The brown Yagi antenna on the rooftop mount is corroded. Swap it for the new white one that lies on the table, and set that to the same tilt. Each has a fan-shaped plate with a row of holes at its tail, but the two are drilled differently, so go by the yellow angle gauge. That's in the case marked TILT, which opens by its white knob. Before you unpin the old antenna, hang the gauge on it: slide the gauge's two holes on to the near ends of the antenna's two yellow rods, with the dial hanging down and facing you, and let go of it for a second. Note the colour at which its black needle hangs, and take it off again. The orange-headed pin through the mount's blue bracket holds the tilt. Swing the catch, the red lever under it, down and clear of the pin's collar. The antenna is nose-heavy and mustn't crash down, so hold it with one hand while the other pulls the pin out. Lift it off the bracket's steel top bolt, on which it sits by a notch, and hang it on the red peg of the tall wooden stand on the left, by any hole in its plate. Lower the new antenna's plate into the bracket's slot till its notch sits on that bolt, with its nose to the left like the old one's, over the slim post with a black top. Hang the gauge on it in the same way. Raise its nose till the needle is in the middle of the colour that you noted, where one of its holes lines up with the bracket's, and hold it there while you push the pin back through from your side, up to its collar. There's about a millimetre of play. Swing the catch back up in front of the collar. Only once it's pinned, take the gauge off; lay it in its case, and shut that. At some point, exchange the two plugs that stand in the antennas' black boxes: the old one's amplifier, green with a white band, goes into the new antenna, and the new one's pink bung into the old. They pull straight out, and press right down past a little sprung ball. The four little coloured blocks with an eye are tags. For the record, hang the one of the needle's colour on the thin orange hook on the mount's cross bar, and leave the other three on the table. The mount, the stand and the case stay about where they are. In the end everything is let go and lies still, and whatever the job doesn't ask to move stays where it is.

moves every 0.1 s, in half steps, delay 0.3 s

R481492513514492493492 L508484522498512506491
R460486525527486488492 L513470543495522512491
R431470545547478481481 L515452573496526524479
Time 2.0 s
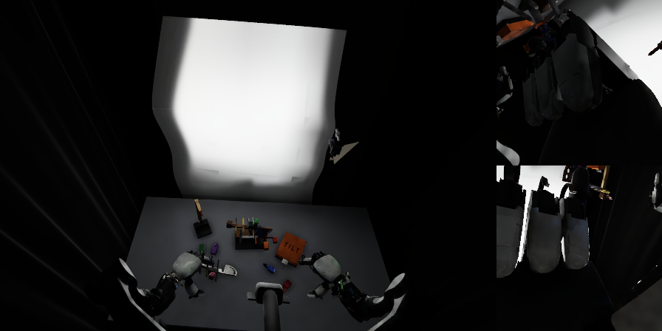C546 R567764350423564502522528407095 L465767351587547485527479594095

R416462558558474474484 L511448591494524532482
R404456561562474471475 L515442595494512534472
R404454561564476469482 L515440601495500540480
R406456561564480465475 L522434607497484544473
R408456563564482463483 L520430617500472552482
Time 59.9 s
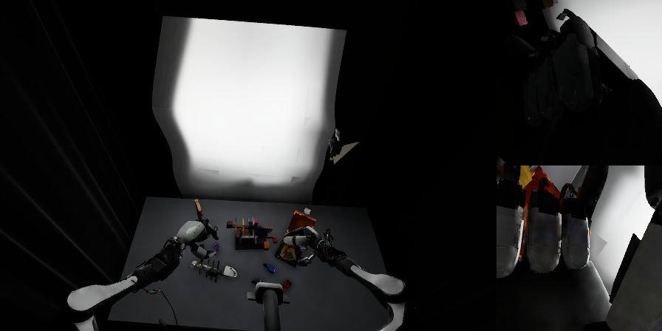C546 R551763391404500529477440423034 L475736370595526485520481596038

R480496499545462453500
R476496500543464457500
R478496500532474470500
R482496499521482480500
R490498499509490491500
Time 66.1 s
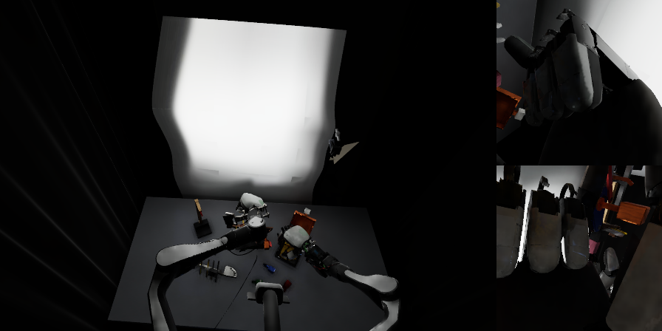C546 R547773384434575495538527412033 L508738398530595501498499600038

R488430471545454483500 L496500502
R490434471549450478500
R492442478554448474500
R479452489554450472500
R466456494552452472500
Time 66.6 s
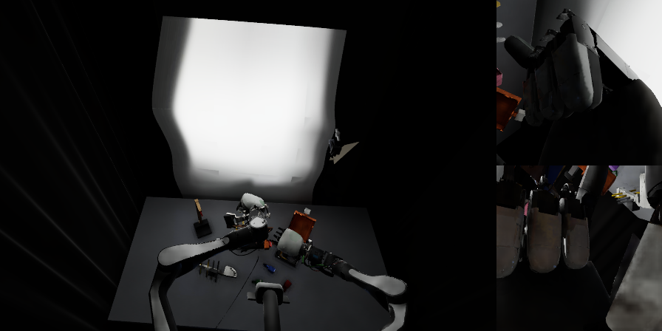C546 R543764379456590506578541453033 L508738398529596502497499600038

R440470504544470465500
R420484510539486457500
R430490509530498466500
R446490504522504476500
R472492500511504489500
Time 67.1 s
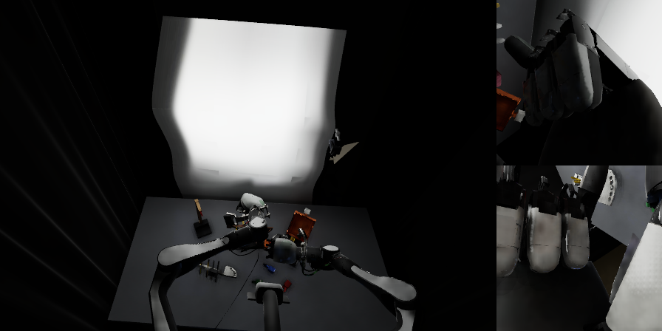C546 R536757378479592533598522500033 L508738398529596502497499600038

R490494499
R498496500
R500496502
R500496502
R500496500
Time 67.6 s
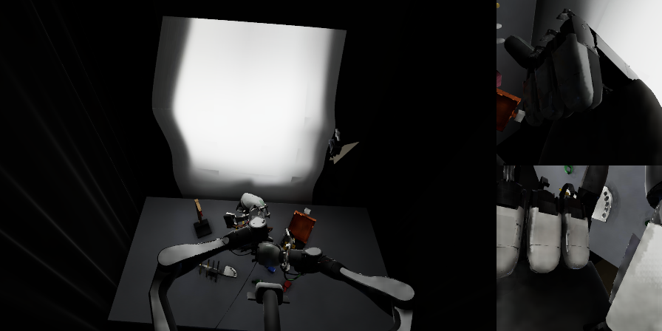C546 R527756378492589544600508502033 L508738398529596502497499600038

hold
L506512500
L510524499
L512534497
L514534497
L518528499
L514524499
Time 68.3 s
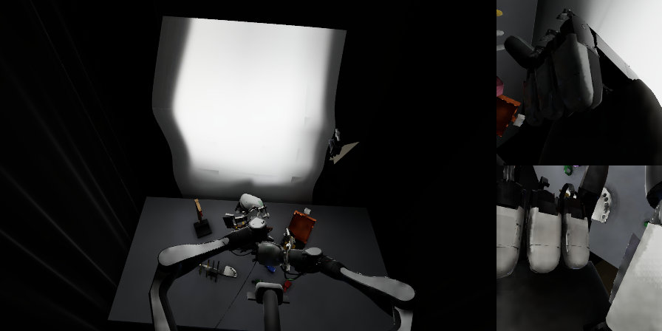C546 R528756378493589545600507501033 L507741399529596503495499600038

R504514506 L510512499500504500469
R509528513 L506504500500504500469
R507538516500498500500 L504500500500502500478
R501542514 L504500500500500500491
R493536509 L504500500500500498491
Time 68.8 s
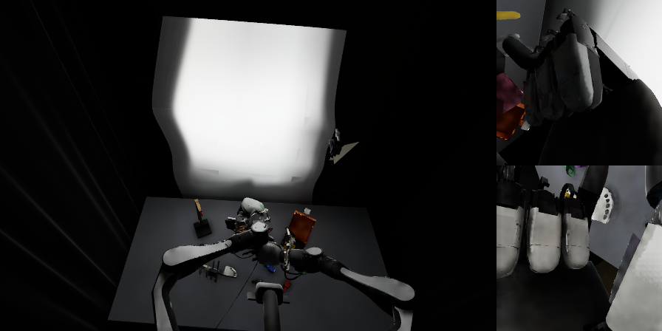C546 R528756379492589545600508501033 L509746398529596502496499600027

R490530507 L504498500500500498491
R492518503500498500474
R494510500500500500473
R496504498500500500481
R498504498500500500493
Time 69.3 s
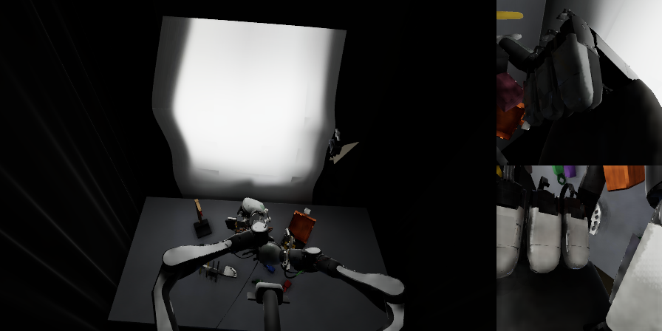C546 R529763383492589546600508502032 L509746398529596502496499600021

R500504498500500500493
R500504498500500498493
hold
hold
hold
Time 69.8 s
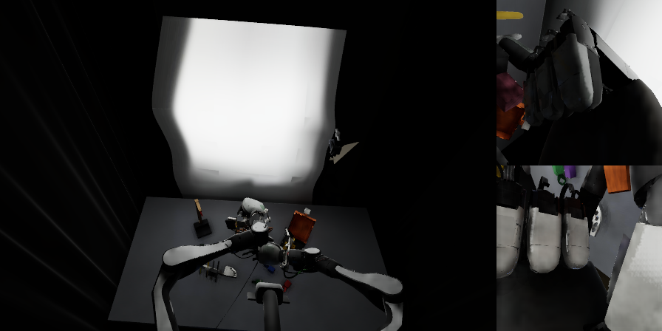C546 R528763383492588546600508502019 L509746398529596502496499600021

hold
R502502494
R501500488
R505500484
R503502482
R503502482
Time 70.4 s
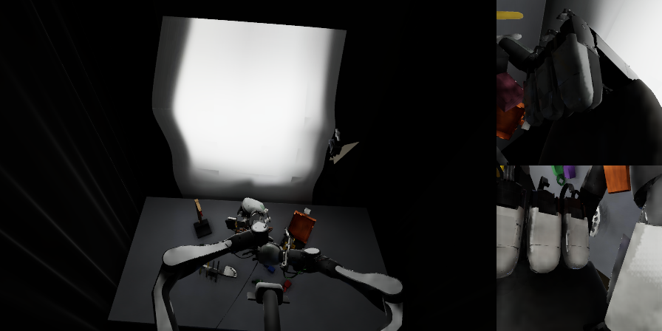C546 R528764383493588547600507501019 L509746398529596502496499600021

R500500500500500500490
R500500500
hold
hold
R502500494
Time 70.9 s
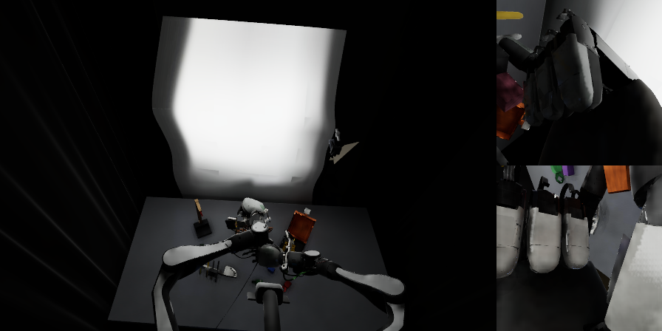C546 R528764381493588547600507501019 L509746398529596502496499600021

R501498488
R501500484
R501500484
R501498486
R501498484
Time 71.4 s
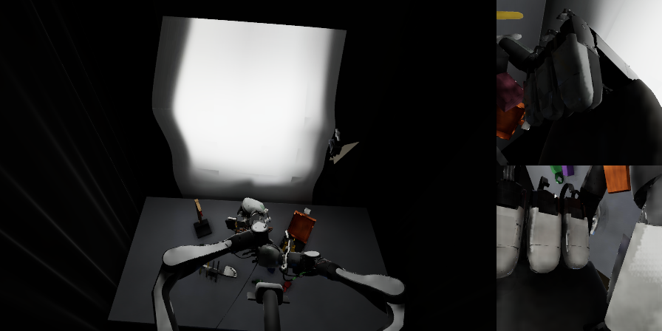C546 R528764380494588547600507501019 L509746398529596502496499600021

R501498482
R501498486
R501498486
R501498486
R501498482
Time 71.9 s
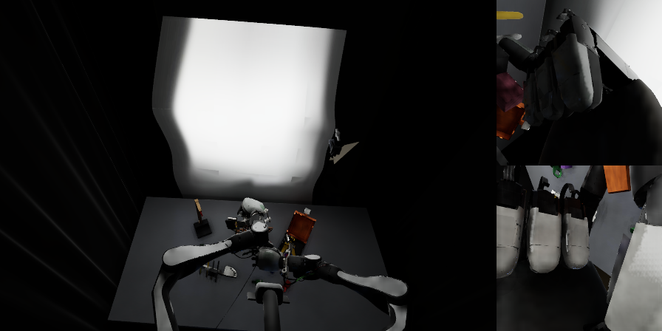C546 R528764376493588547600507501019 L509746398529596502496499600021

R501498486
R501496486
R499494486
R499494484
R499496490
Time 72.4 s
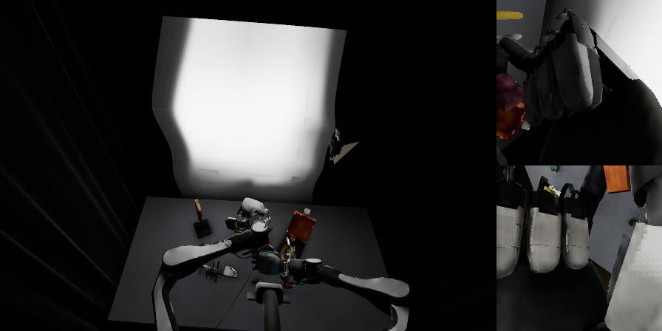C546 R529764373494588546600507501019 L509746398529596502496499600021

R500496496
R500494500
R498494500
R498494500
R498496500
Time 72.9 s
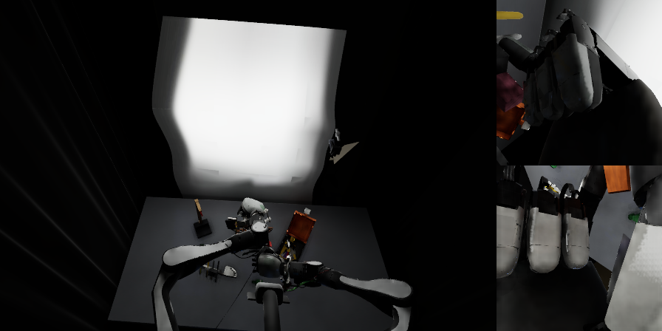C546 R529765371494589546600507501019 L509746398529596502496499600021

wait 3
R499502484 L504490500
R500504466 L508478499
R487530455496500498490 L514472501
R477554454492502495490 L520468503
R471572460489502493490 L518474501
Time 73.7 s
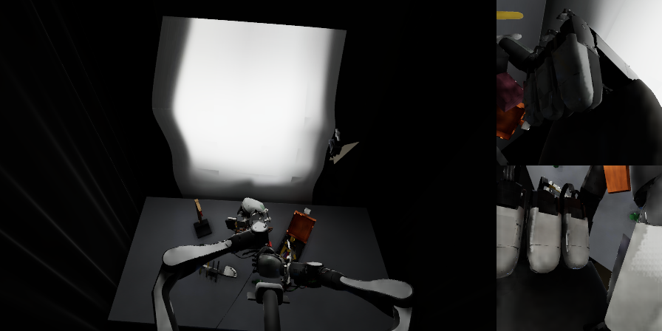C546 R528764370493588548600507501019 L509746398529596502496499600021

R467578466491500493490 L516474501
R472564476494500494490 L514466501
R483552483494500496490 L516460501
R487540491 L518450501
R494536496 L520446501
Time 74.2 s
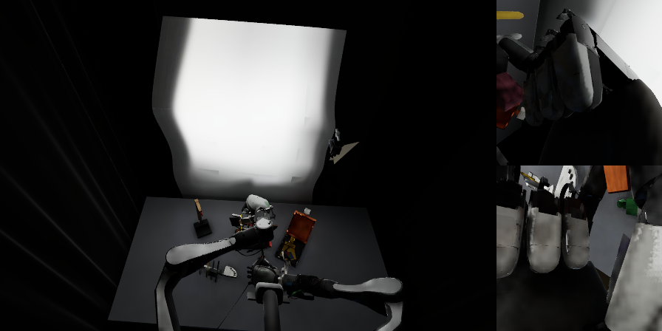C546 R524775362498589545600503500019 L514741398530595501497499600021

R496534498 L518442501
R496532498 L516444499
R494520498 L498456498495506488490
R496510498 L482470499490514477490
R498502498 L451494487483522453490
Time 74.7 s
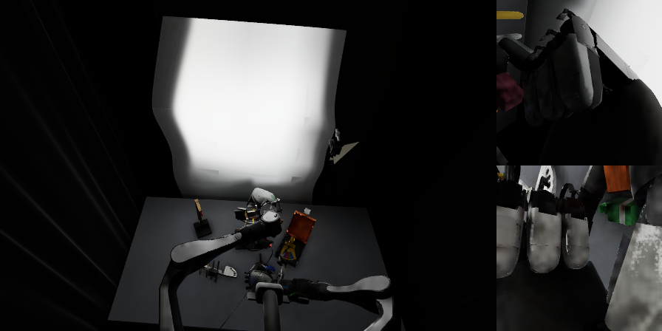C546 R523784361499590543600501499019 L519729399530595502497499600021

L418510480477522435490
L389532468473514426490
L377544463470504422490
L366546453472492420490
L360540448474482420490
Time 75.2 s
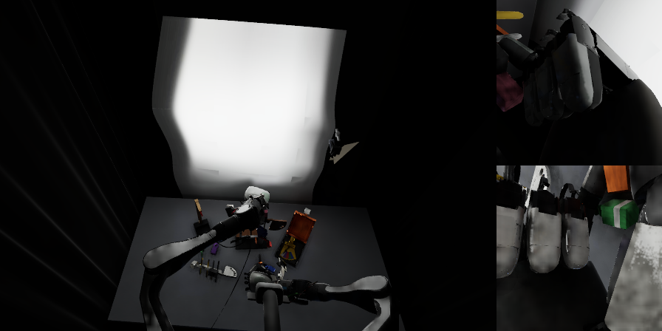C546 R523786361499590543600501500019 L516726394560578482518508598021

L356530448481470427490
L360524452485462433490
L360538480495460456490
L367542514497450464490
L383554547507444463490
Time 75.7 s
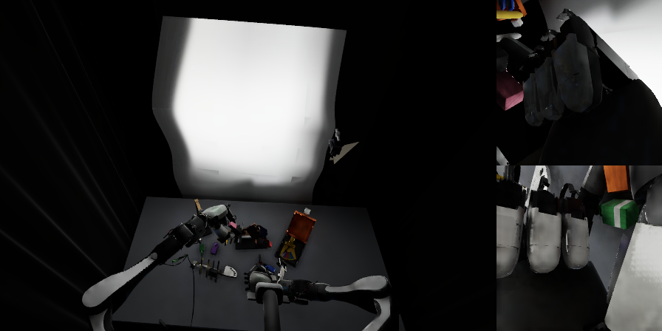C546 R523786361499590543600501500019 L489736382596519479518517597021

L394574560516444469490
L418574558526446470490
L433572547530450472490
L454558525523462480490
L467546510515474489490
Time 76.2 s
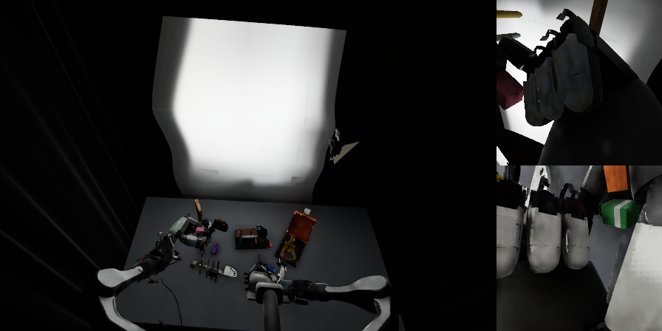C546 R523786361499590543600502500019 L458750390596486523478508597021

L488526501506488496490
L492510505
L498500504
hold
hold
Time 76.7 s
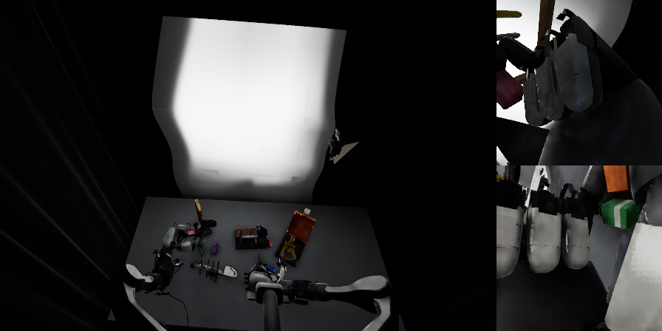C546 R523786361499590543600502500019 L452760392588473538460501592021

hold
L498500506
L495500512500498498490
L495500516500496496490
L497500512
L497502510
L495502512
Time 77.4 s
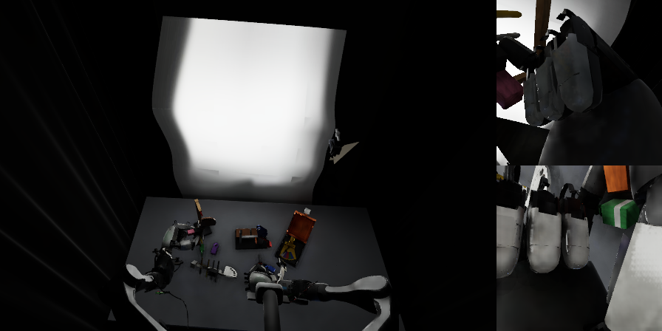C546 R523786361499590543600502500019 L451759394588472539459500591021

L495502514
L497502510
L497502510
L495504512
L495504514
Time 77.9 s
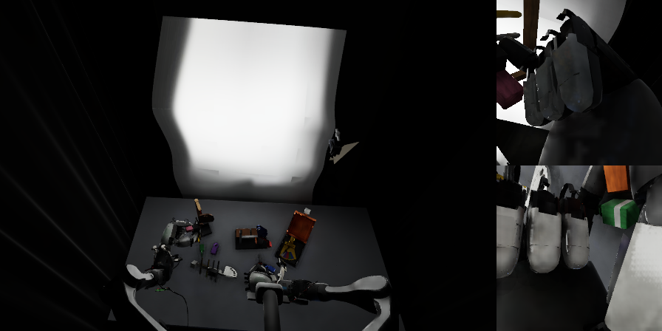C546 R523786361499590543600502500019 L449759398587471541458500591021

L497504510
L497500510
L497504512
L497504512
L500502506
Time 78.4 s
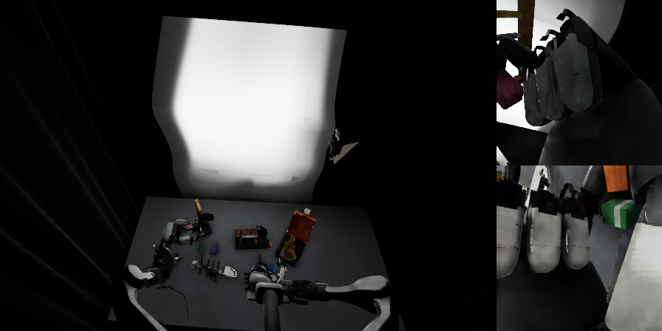C546 R523786361499590543600502500019 L448760400587471541457501590021

hold
L504500498
L504502498
L504502498
hold
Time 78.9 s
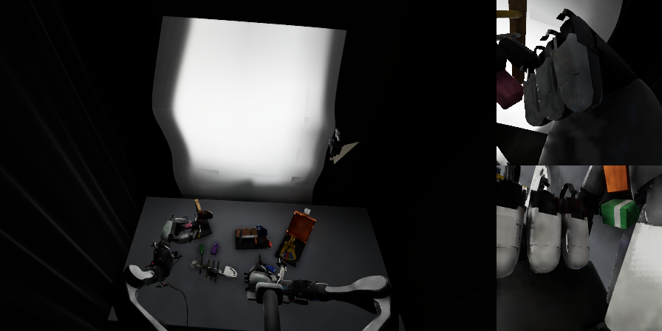C546 R523786361499590543600502500019 L447761402586471541457501590021

hold
hold
hold
R500500500500500500520 L500500500500500500522
R500500500500500500520 L500500500500500500522
R500500502500500500516 L500500500500500500516
